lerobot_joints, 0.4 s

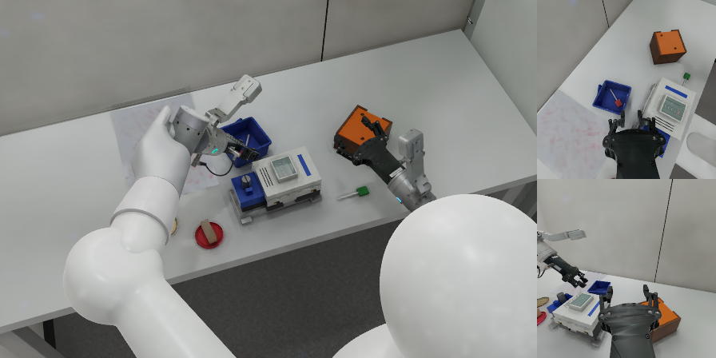R joints 0 20 -13 -103 18 3 4, 555 -137 183, 93 35 7, 35 -94 5, 70. L joints -94 23 117 -54 -82 29 -33, 628 85 119, 34 -50 -80, -82 -57 1, 30. Camera -76 235 1119, 51 -15 -84, -28 -96 0
{"right_j1.pos": -0.5, "right_j2.pos": 19.6, "right_j3.pos": -12.7, "right_j4.pos": -102.6, "right_j5.pos": 17.6, "right_j6.pos": 2.9, "right_j7.pos": 3.8, "right_grip.pos": 100, "left_j1.pos": -94.4, "left_j2.pos": 22.7, "left_j3.pos": 116.7, "left_j4.pos": -54.0, "left_j5.pos": -82.2, "left_j6.pos": 28.9, "left_j7.pos": -32.8, "left_grip.pos": 43}

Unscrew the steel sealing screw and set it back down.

{"right_j1.pos": -0.5, "right_j2.pos": 19.6, "right_j3.pos": -12.7, "right_j4.pos": -102.6, "right_j5.pos": 17.6, "right_j6.pos": 2.9, "right_j7.pos": 3.8, "right_grip.pos": 100, "left_j1.pos": -97.5, "left_j2.pos": 27.3, "left_j3.pos": 118.8, "left_j4.pos": -56.5, "left_j5.pos": -73.3, "left_j6.pos": 18.6, "left_j7.pos": -48.8, "left_grip.pos": 47}
